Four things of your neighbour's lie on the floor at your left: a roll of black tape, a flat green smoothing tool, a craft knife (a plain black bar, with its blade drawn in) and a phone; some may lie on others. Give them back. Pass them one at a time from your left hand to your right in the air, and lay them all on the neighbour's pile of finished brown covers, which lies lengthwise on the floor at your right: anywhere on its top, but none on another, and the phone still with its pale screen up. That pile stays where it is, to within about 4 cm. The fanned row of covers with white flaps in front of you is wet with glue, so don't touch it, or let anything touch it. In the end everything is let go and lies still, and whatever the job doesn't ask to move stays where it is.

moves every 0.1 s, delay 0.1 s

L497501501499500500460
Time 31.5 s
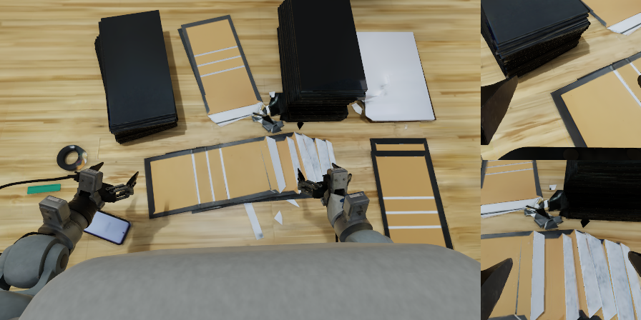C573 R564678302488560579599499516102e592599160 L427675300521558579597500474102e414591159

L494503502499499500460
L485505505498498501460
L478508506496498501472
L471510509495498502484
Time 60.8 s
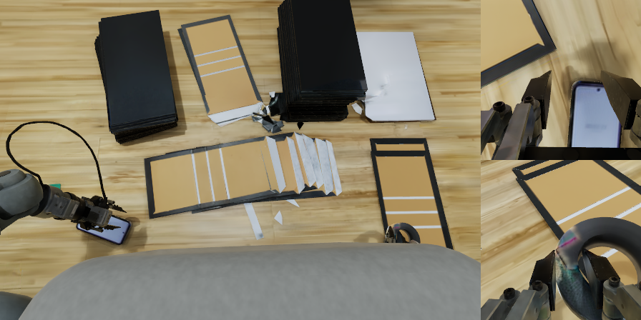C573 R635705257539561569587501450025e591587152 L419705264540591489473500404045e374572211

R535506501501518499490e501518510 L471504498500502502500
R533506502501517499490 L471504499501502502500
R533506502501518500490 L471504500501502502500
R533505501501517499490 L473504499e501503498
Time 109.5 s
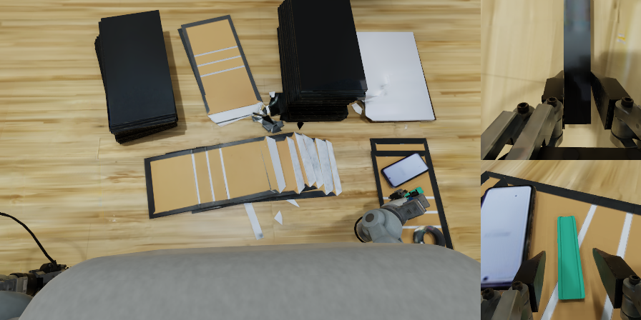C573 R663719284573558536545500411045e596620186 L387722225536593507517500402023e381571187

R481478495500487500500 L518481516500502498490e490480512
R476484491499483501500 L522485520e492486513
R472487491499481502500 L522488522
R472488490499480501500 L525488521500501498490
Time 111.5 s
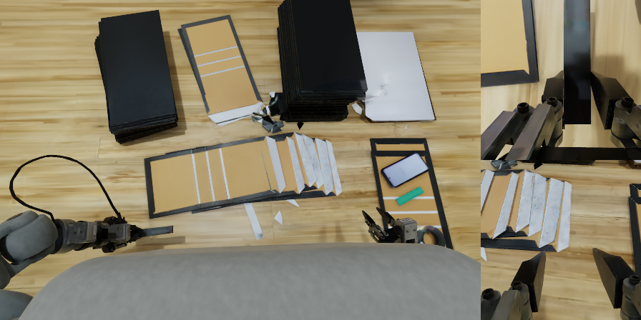C573 R608694270481566573597500525045e631565172 L437704254544589505511500401023e377569196

R470497497499481500500 L535497505501502498490
R470497497499481500500e511496516 L537497505501502498490
R469497496499481500500 L536497505
R470497499499481500500 L536497504500501497490
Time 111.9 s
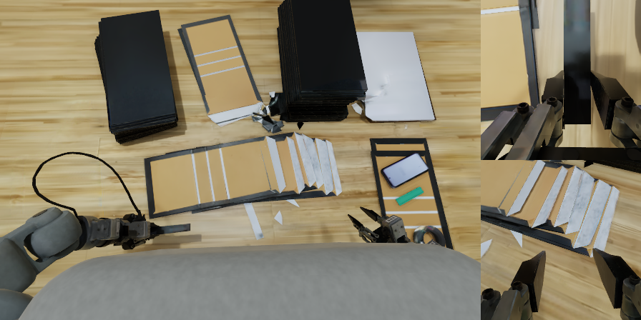C573 R595693269462567564586500551045e636563180 L450704256546589505510500400023e380577195

R469496500499480499500 L536497504500502497490
R469496499499480499500 L535498505
R468496498499481500500 L536497505500501498490
R469497499500481499500 L536496504
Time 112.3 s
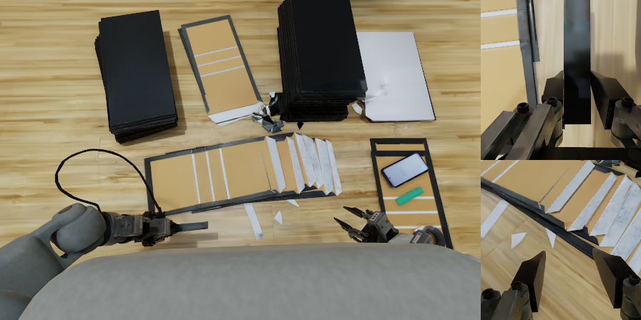C573 R583692268447569549568501573045e642562189 L464703258548588504508500400023e384586194

R469497499500480499500 L535497504500501498490
R469496499500480500500 L536497504500502497490
R469496500500480499500 L535497504
R469496500500481499500 L535497505500501498490
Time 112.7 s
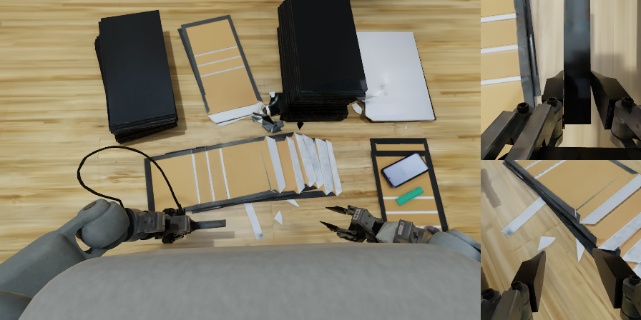C573 R570691266436570531544501590045e645564199 L477703259549587503507500400023e390595194

R468494501500481499500 L536497504
R469495501500481499500 L534497504500501498490
R468495502501480500500 L535497503500502498490
R467496502501483500500 L535497504500502498490
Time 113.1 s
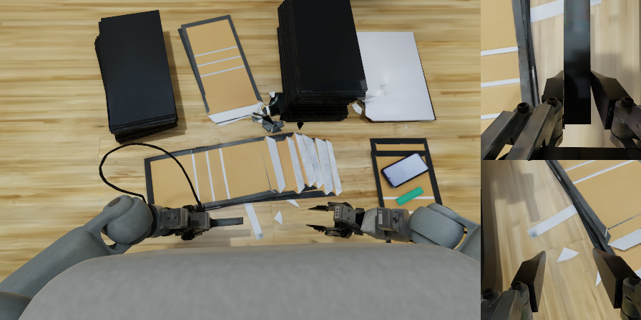C573 R558690264431572511517501599045e646570205 L490702261551586503506500400023e396604196

R467496503501486500500 L535497504
R467497503501491500500 L531499503500501498490
R471498504501495500500 L527499502
R475498501500497501500 L520500501
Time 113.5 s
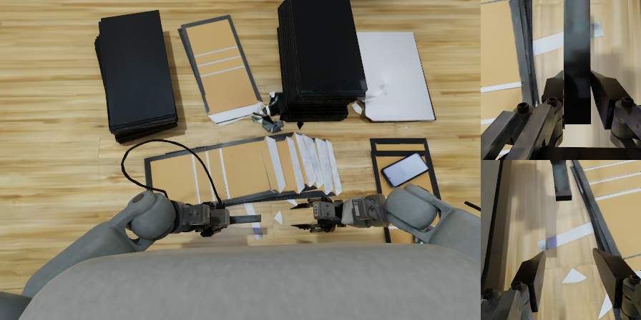C573 R546690264432573499499501600045e642581206 L504701263553585503504500400023e403612198

R487499501 L512500500e512509497
R490500501 L509500500e511507496
R489501501 L509500500500501499490
R487500500 L510500500
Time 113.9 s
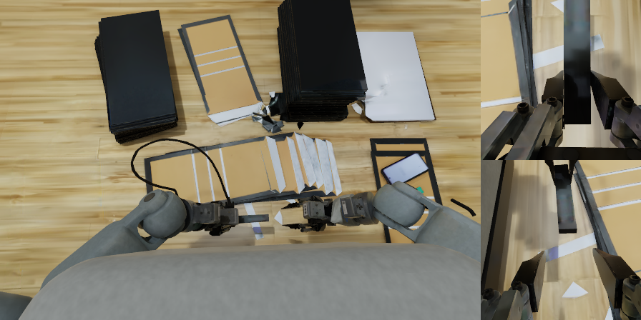C573 R540690264431573498498501600045e640586206 L509701264554584502504500400023e407616199

R490499500 L508501500
R491499500 L508500499
R493500500 L506500500e511506495
R493500500 L506500499e512506493
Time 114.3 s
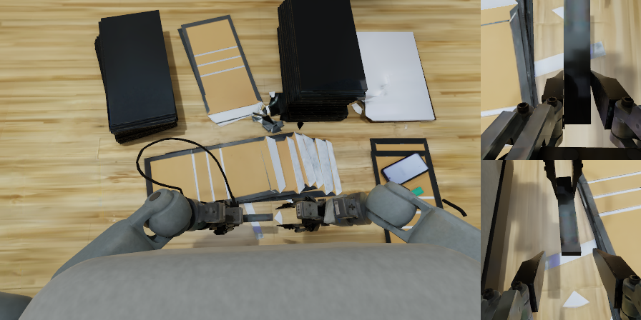C573 R536690264431572498498501600045e638589206 L512701264554584502503501400023e410618199

R493500500 L506500500
R493499501 L505501499
R496499501 L503501499
hold
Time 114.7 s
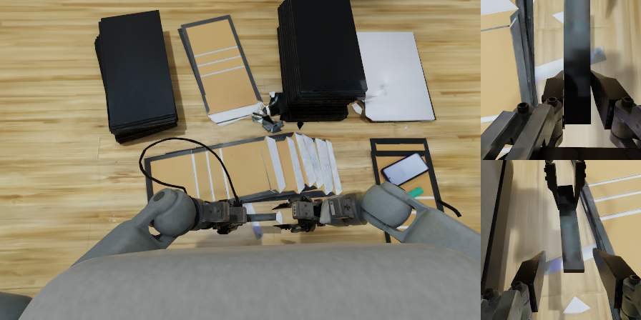C573 R534690264431572498498501600045e637591206 L514700264554584502503501400023e413620198

hold
hold
R495504500
R492508500
R489512500500499500500
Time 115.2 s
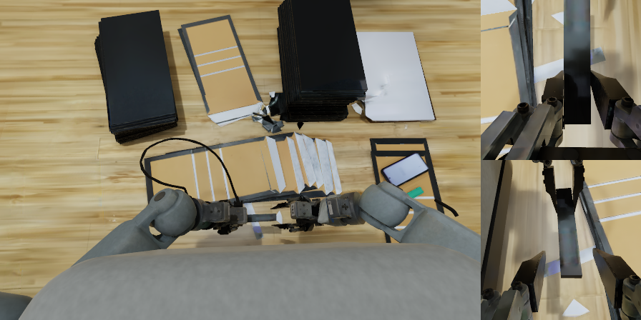C573 R532690264431572498497500600045e636592206 L514701264554584502503501400023e413620198

R489513501
R490511501
R494508501
R496507500
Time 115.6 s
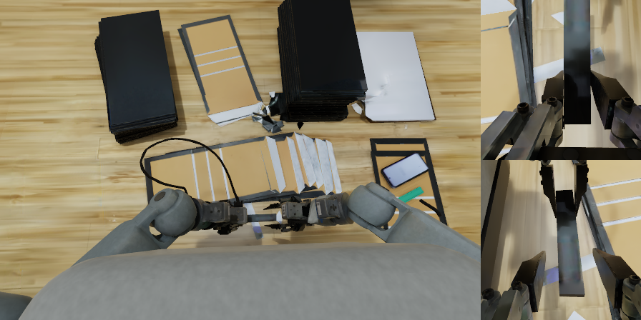C573 R528695264431572497496500600045e633598206 L514701264554584502503501400023e413620198

R496507500
R496507500
R496507500
R498505500
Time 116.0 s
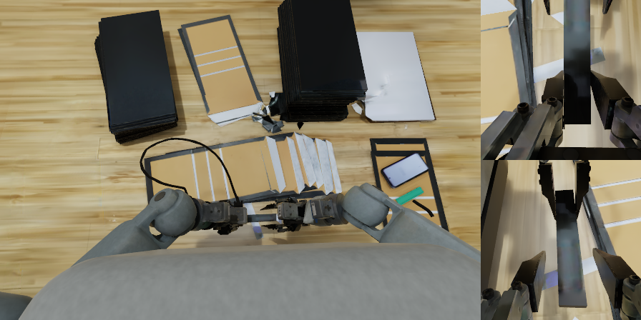C573 R526697264431572497496500600045e631600206 L514701264554584502503501400023e413620198

R498504500
R497505501
R498504500
R500502500
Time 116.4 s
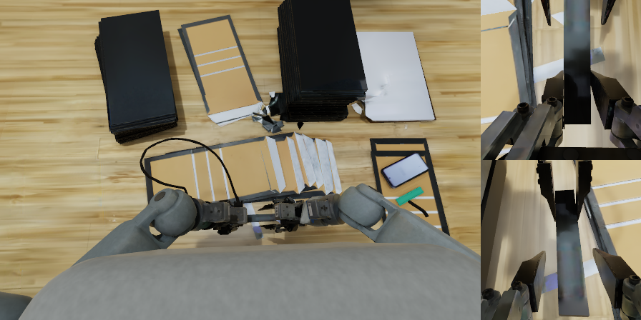C573 R524698264431572497496500600045e630602206 L514701264554584502503501400023e413620198

R501502501
R501502501
hold
hold
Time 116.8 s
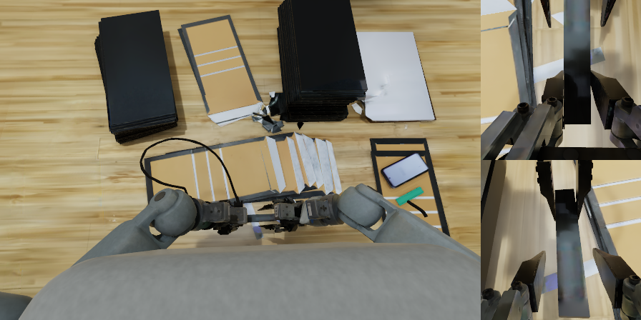C573 R524699264431572497496500600045e630602206 L514701264554584502503501400023e413620198

hold
R500500500500500500460
R500500500500500500460
R500500500500500500467
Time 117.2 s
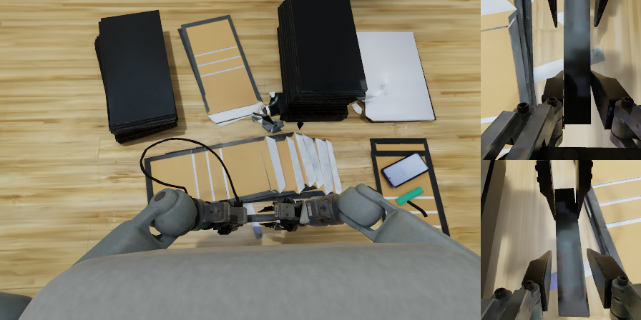C573 R524699264431572497496500600028e630602206 L514701264554584502503501400023e413620198

R500500500500500500479
R500500500500500500479
R500500500500500500479
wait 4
L500500500500500499540
L500500500500500499540
L498500501500500500540
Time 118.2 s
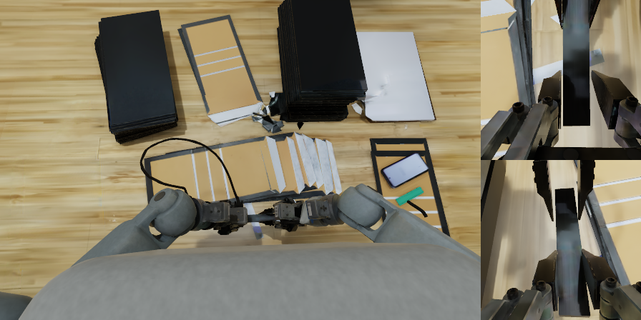C573 R524699264431572497496501600022e630602206 L515700264555584502503500400037e413620198

L498501501500500500540
L498500501500500500540
L499500501500500500530
L500500500500500500515
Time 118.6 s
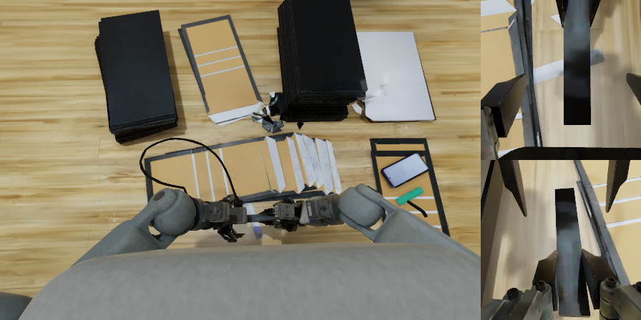C573 R524699264431572497496501600022e630602206 L514701264555584502503500400092e413620198

L500500500500500500505
hold
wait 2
R504500500 L498497500
R508500500 L496494500
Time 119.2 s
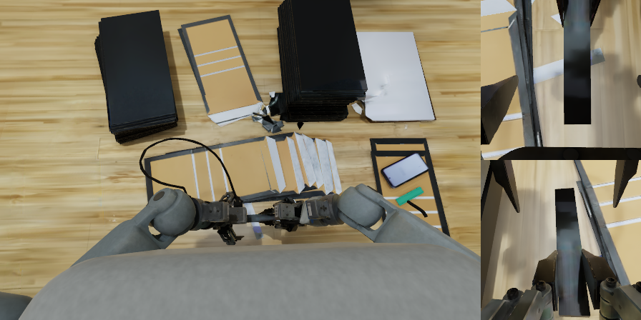C573 R524699264431572497496500600022e630602206 L514701264555584502503500400101e412619198

R518500501 L491485500
R525500501 L488478499
R532502501500505500490 L487471500e494492489
R534502500500509500490 L488467500e496492488
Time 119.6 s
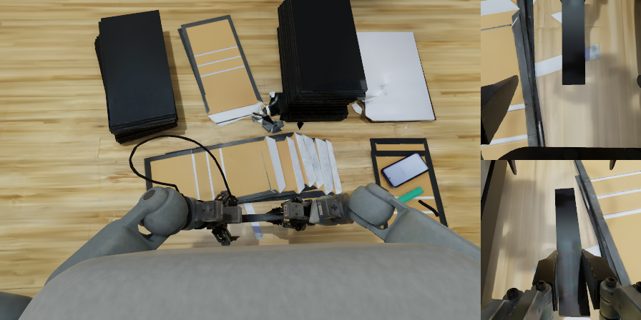C573 R532698265430572498498500600022e633597205 L510694264554584501503500400101e409617197

R535503496499513500490 L491464501
R533503496499516501490 L492463501
R533504494499518501490 L494466501
R533504494499519501490 L495470501e501498494
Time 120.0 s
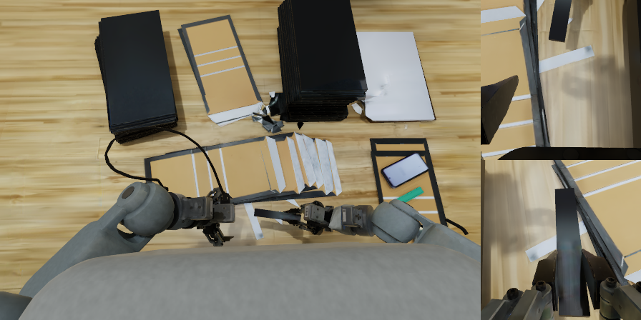C573 R544699266430571513518500598022e637587200 L506681264554584501503500400101e406614194

R533503494499518501490 L497480501e507502491
R533503494499518500490 L500487501
R533503496500519500490 L500494500
R532503495500519501490 L500497500
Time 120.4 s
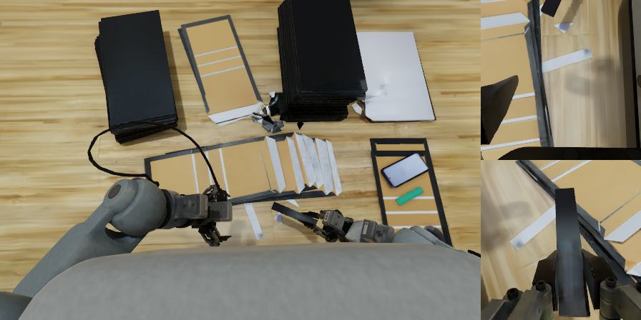C573 R557699265435569532544500590022e638578192 L505674264555584502503500400101e407613192

R533503494500519501490
R533503495500519501490 Le509504494
R532503495500519501490 Le510504493
R533503496500519500490 L502499500
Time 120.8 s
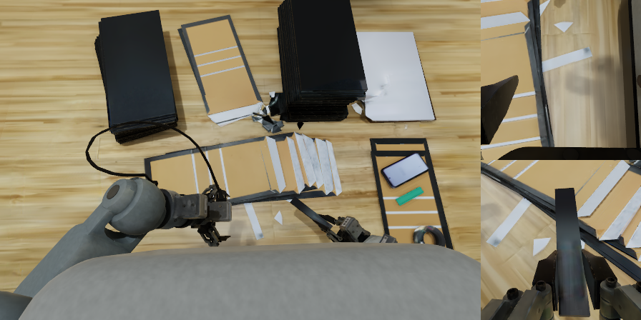C573 R570700265445568549567500574022e636574183 L504674264554584502503500400101e408613191

R533502496500519500490
R532502497500519501490
R532502497500519501490
R533502497501519500490
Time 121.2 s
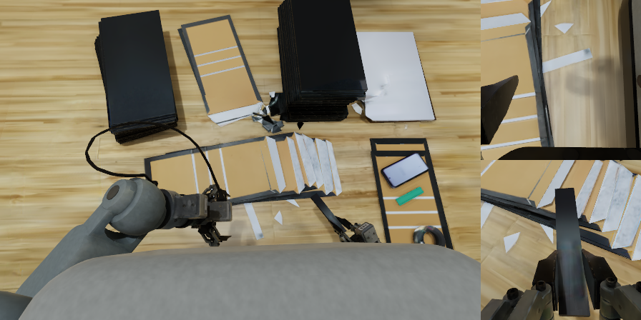C573 R583700264460567563585501552022e630572175 L505674264555584502503500400101e409614191

R532502497501519500490 Le508503495
R532502496501519500490 Le508503495
R532501497501519500490
R532501497501519500490
